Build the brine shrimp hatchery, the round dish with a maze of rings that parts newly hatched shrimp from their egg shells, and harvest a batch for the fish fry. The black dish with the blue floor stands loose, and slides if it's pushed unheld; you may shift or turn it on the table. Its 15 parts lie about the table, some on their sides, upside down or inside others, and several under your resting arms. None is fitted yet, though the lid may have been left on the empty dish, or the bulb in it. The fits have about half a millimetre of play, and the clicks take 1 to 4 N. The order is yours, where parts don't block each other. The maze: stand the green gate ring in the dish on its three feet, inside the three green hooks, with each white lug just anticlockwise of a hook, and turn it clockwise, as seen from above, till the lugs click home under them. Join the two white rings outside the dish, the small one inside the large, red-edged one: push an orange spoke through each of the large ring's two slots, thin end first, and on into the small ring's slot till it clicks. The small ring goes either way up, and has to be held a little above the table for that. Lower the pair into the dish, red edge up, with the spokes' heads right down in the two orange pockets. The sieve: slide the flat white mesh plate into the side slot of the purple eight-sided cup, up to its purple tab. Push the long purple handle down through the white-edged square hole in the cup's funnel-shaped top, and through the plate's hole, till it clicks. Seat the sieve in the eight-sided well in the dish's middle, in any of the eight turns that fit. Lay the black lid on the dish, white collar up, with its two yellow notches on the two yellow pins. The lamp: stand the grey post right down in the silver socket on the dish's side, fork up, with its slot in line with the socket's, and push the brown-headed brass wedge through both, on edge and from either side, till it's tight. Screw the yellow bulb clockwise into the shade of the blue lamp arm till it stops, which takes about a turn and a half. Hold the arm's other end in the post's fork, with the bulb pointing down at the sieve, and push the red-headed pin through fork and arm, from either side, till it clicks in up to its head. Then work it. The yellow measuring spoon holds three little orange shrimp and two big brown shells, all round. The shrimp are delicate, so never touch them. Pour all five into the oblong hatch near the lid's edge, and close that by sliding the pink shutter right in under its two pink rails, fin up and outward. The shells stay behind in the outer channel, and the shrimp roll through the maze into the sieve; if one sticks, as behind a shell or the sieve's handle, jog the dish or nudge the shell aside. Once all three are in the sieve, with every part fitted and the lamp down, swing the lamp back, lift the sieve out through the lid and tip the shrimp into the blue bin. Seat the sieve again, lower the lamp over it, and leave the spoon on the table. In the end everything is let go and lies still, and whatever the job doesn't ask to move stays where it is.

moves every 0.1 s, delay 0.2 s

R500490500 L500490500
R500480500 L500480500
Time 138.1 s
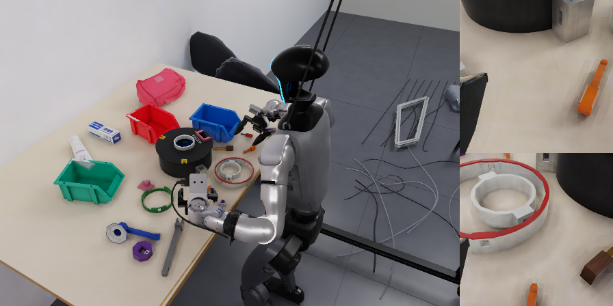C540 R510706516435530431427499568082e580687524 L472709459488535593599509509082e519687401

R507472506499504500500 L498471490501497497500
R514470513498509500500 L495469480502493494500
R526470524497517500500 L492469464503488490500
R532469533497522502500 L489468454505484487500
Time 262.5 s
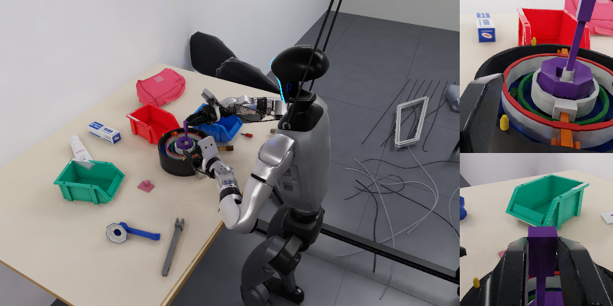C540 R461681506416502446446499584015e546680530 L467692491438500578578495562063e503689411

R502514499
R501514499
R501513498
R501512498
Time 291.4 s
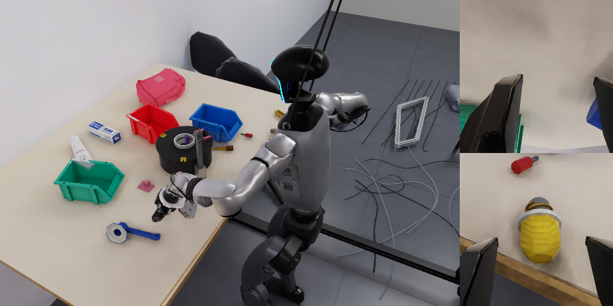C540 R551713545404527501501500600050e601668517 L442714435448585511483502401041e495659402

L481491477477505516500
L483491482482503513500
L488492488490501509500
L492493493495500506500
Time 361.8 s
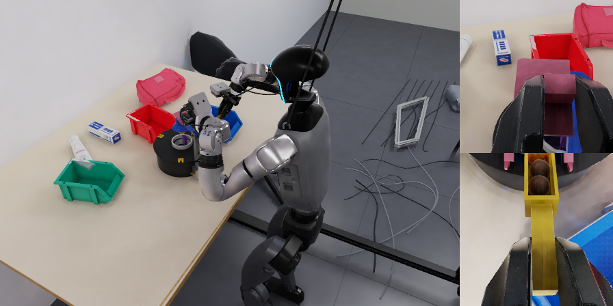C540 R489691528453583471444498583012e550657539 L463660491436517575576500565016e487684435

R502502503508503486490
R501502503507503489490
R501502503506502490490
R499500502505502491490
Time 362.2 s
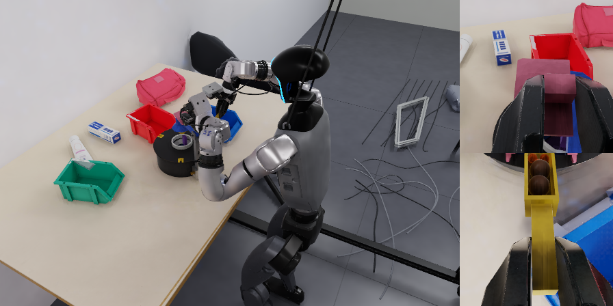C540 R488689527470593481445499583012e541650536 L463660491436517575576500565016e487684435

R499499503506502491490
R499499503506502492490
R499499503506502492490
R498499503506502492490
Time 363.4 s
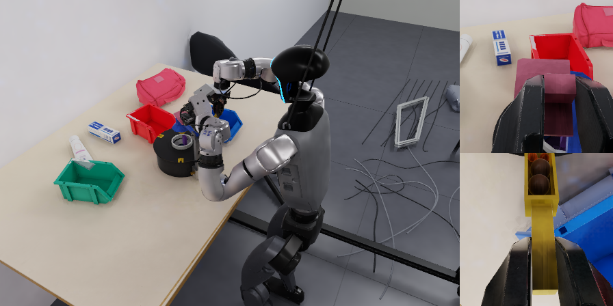C540 R487688527487599492445500584012e532643529 L463660491436517575576500565016e487684435

hold
hold
hold
hold
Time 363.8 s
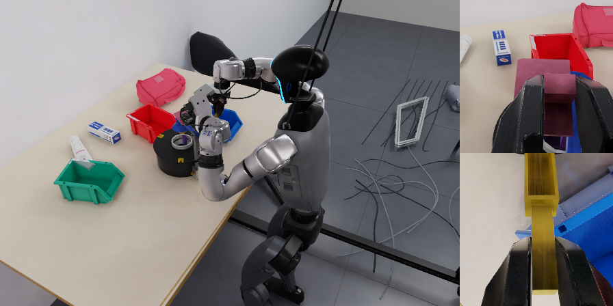C540 R487688527487599492446500584012e532642529 L463660491436517575576500565016e487684435

hold
hold
hold
hold
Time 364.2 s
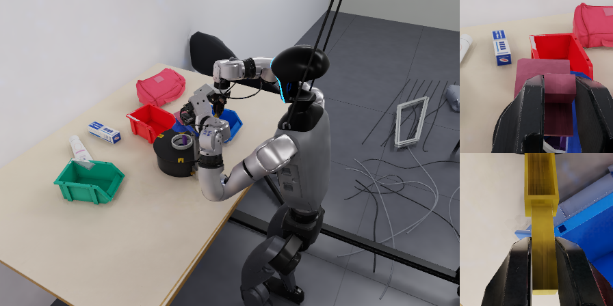C540 R487688527487599492446500584012e532642529 L463660491436517575576500565016e487684435

hold
hold
hold
hold
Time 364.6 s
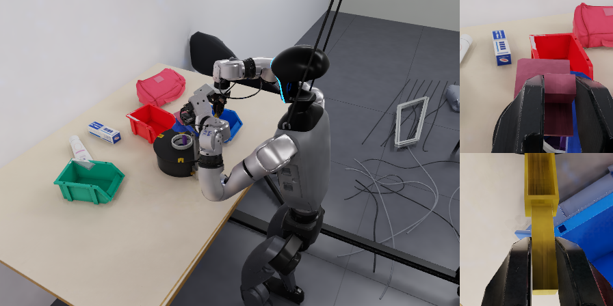C540 R487688527487599492446500584012e532642529 L463660491436517575576500565016e487684435

hold
hold
hold
hold
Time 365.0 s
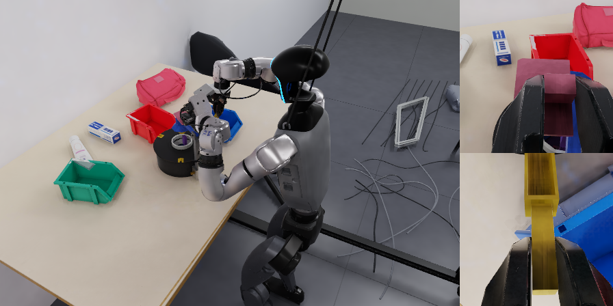C540 R487688527487599492446500584012e532642529 L463660491436517575576500565016e487684435

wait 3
R502496502496500506490 L504508521496502497490
R505492503492500511490 L508516541492503495490
R507493511492506516490 L510520549489503495490e495489531
R506495518494511517490 L510522544488501495490e497489527
R507499529496517519490 L509521536489501496490
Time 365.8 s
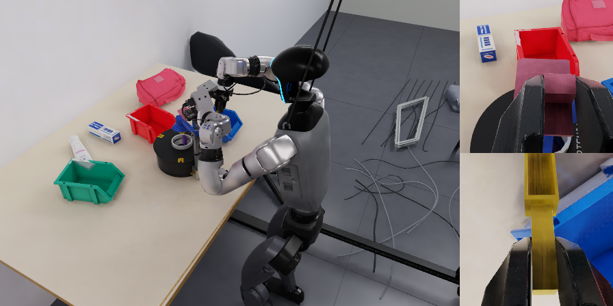C540 R488686529481598489448499585012e535643532 L465662498439520577578500562016e487683440

R508500535497519521490 L509519532491500496490
R510501539498520523490 L508516527493500497490
R510499540498519524490 L509514526494501498490
R510497539499518523490 L508515522495501498490
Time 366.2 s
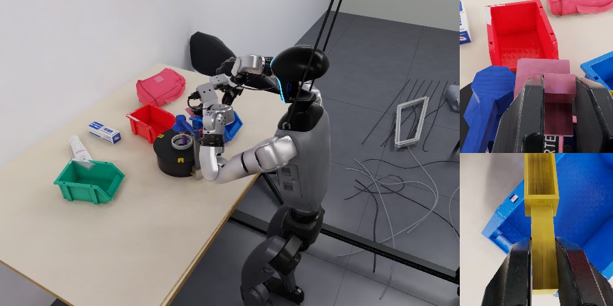C540 R493689542457590492471494595012e550651539 L470670513444535575580503559016e487680450

R510495538500517523490e540507499 L508515520496501499490
R509495532500514520490e534503497 L508517517497501499490
R509497527500512518490 L507518515498501499490
R507500521500510514490 L508521512498502498490
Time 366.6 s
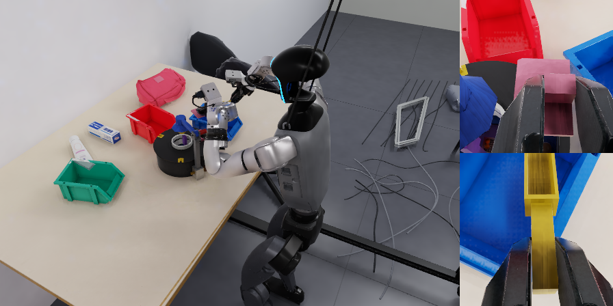C540 R499692556440580503494491599012e563657540 L473676520446542573581504558016e489680455

R508499520500510512490 L510524510498502498490
R507502517500509510490 L513530509499503497490
R510507516500508508490 L516535508500503496490
R513512516500509509490 L515531506501503497490
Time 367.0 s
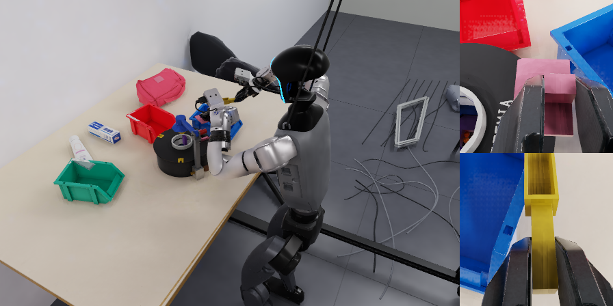C540 R503695565429569513511492599012e573659538 L476686524449547572583504556016e492683455

R516517517500511509490 L514524505501502498490
R522523518501514511490 L508516504
R526526519501516512490 L503511502
R534530519502519513490 L500504502
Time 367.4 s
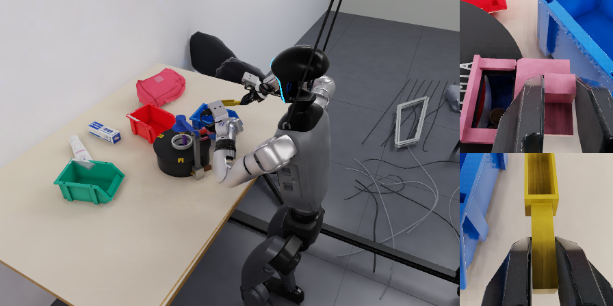C540 R509702570426563522524495597012e578663536 L481698525454551573584500554016e495688453

R537529519503521514490
R525523513503514510490
R510516508504506505490
R502511503
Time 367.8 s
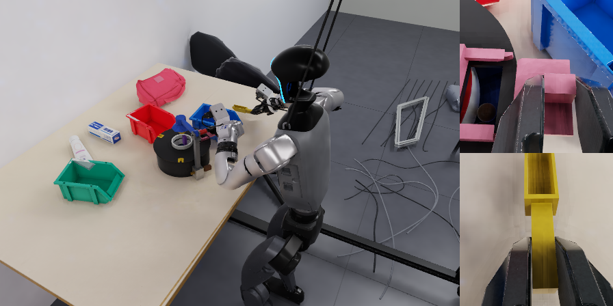C540 R521715575425553539546501589012e585671531 L482700526454550574585499553016e496689452

R503512499
R504508498
R503506498
R503504498
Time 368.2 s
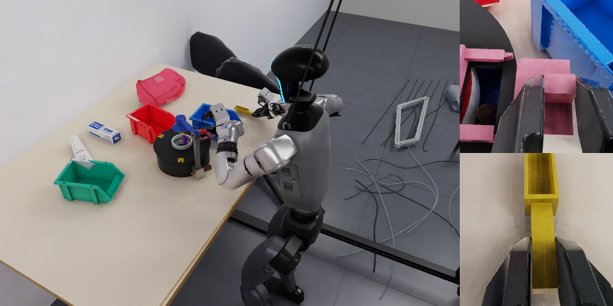C540 R522719577425550543550500587012e585676529 L482700526454550574585499553016e496689452

R503503498
R503502498
R502502497
R502502497
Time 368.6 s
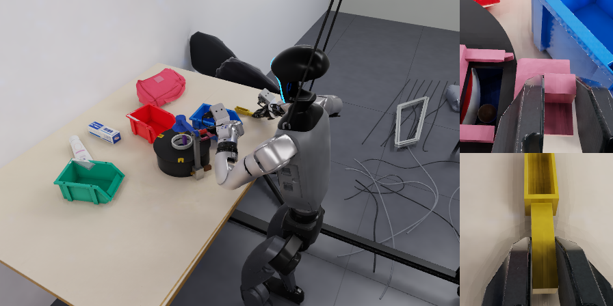C540 R522720577425550543550499587012e585676529 L482700526454550574585499553016e496689452

R502502498
R501501498
hold
hold
hold
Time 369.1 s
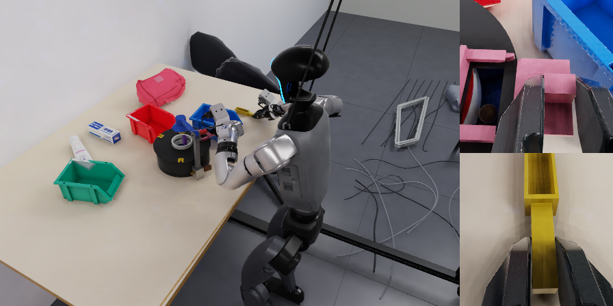C540 R523720577425550543549499587012e585676529 L482700526454550573585500553016e496689452

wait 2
R500500500500500500514
R500500500500500500512
R500500500500500500509
hold
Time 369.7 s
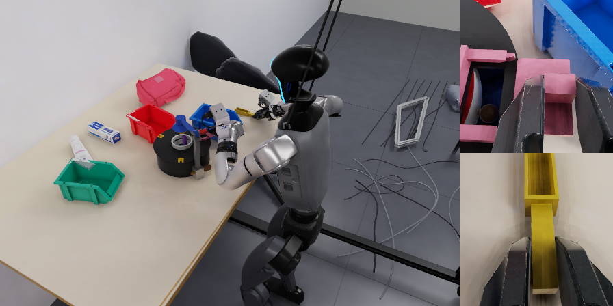C540 R523720577425550543549499587018e585676529 L481700526454550573585500553016e496689452

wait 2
L499501499
L498502497500501499490
L497501497
L497501497
L497501497
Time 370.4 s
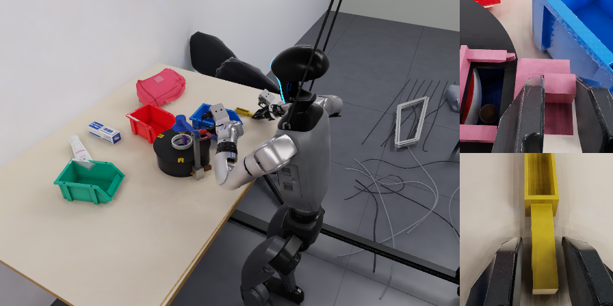C540 R523720577425550543549499587022e585676529 L481700526454549574585499553016e496689452

L498500498
L497501497
L495501496
L496501497
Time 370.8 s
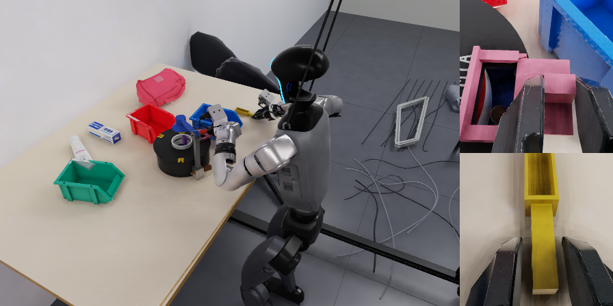C540 R523720577425550543549499587022e585676529 L480700525454549574585500553016e495689451

L498501498
hold
hold
hold
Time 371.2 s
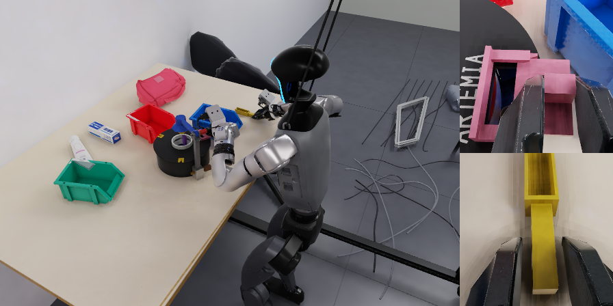C540 R523720577425550543549499587022e585676529 L478700524454549574585500553016e495689450

L500500500500500499490
L498499500500500501490
L498499500500500501514
L497499500500500501505
L497498500
L497498501
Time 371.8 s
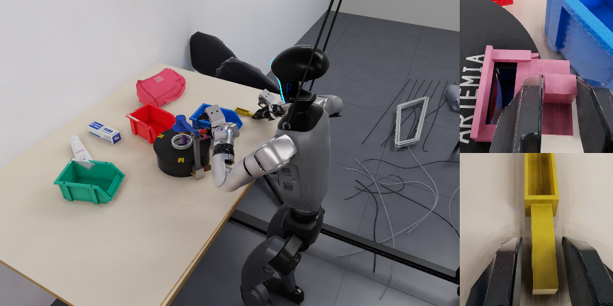C540 R523720577425550543549499587022e585676529 L478700524454549574585499553021e494689449

R505494498 L497500499
R508489497 L497502496499500499500
R506488497 L498502496
R502486498 L497501497
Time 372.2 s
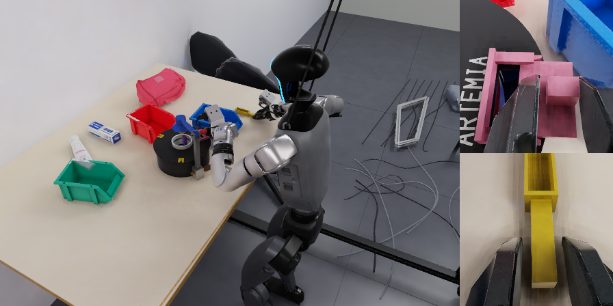C540 R524720576425551543549498587022e586675528 L477700523454549574585500553021e494688449

R503488498 L497500497
R503489498 L496500497
R502490498 L497500498
R502493499 L498500499
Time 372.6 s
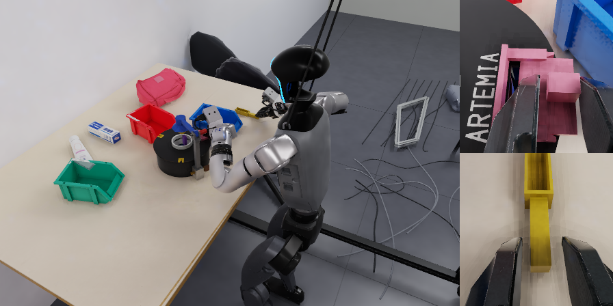C540 R526717575425551543549498587022e589672528 L476700522454550574585500553021e493688448

R501496500 L496500498
R500497501 L494500496500499499500
R500498501 L493500496
R500498501 L496500498
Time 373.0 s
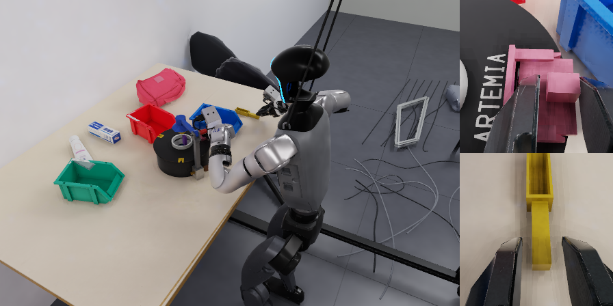C540 R527715574425550543549499587022e590670528 L475700522455550574585500553021e493688447

L497500499
L497500498
L497501498
L497500499
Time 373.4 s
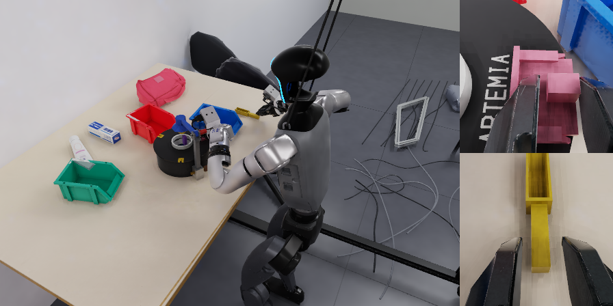C540 R527714574425550543549499587022e590670528 L474700521456550574585498552021e493688447

L497500499
L497501498
L498500499
L498500499
L498500499
L498500499
L498500499
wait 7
L502497501
L504494503
L507488497
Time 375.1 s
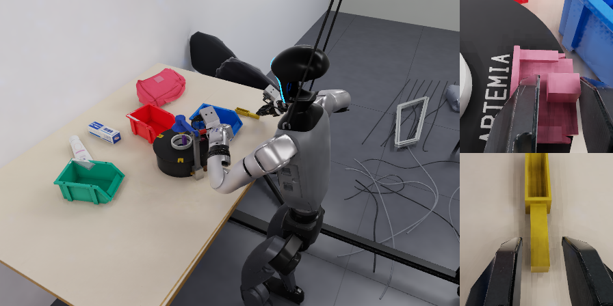C540 R527714575425550543549499587022e590670528 L474700521455550574585498552021e492688447

L511483492501500500500
R488491496500495500538 L511479497502502501534
R477481491500490501538 L509481504501503500534
R473478489500489502524 L509483510502504499521
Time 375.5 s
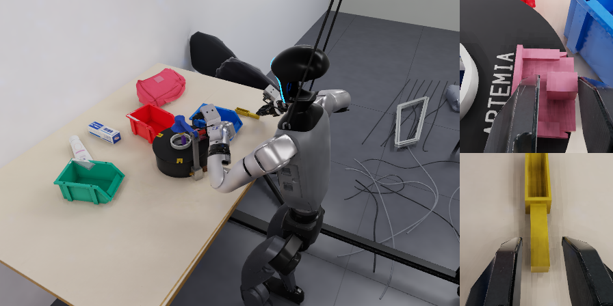C540 R526714574425550542548499587029e590670528 L474696519452550572583501555027e492687447

R473478486499488502505 L506484512502504499505
R471477485500488501500 L505483513502505499500
R470475484500487501500 L503481514501505500500
R481486488499492500500 L505488511501504499500
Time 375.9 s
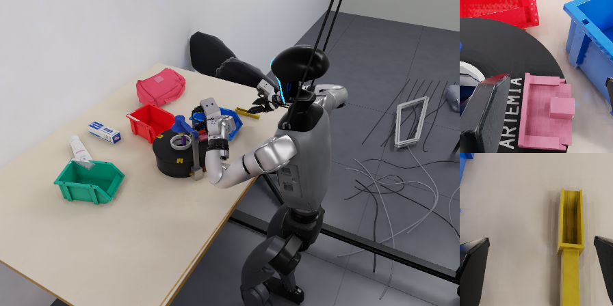C540 R517706571419549533537499593059e587667531 L473690520451548572583503555055e491685450

R483488487499492500500 L503485508501504500500
R478485484500490500500 L500478505502504501500
R471481479501488500500 L500475504502504501500
R471485476500487499500 L499480501502504500500
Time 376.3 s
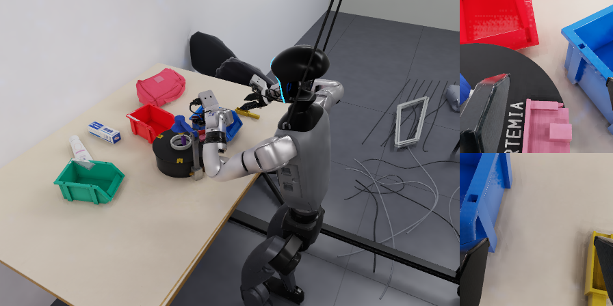C540 R510700567416548524527499596059e585664533 L472685522451547573584504554055e489681453

R476490477500489499500 L501485501501504499500
R477491476501489498500 L501487500501504499500
R475492474501488498500 L501487500501504499500
R472491472502487498500 L499487498502504499500
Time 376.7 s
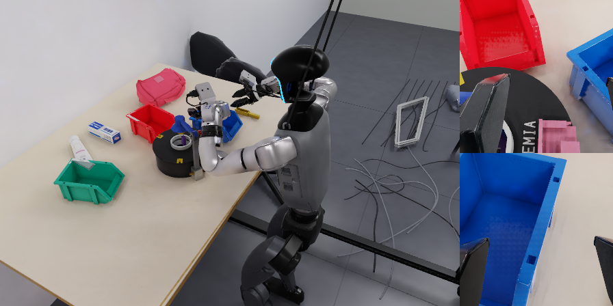C540 R500693560412547512512498599059e579663536 L469677522450545574584506553055e487676454

R482497481501491497500 L502491500502504498500
R483496481502491496500 L501493499501504498500
R479493477502489497500 L500493498501504498500
R473488472503487497500 L497492496501503499500
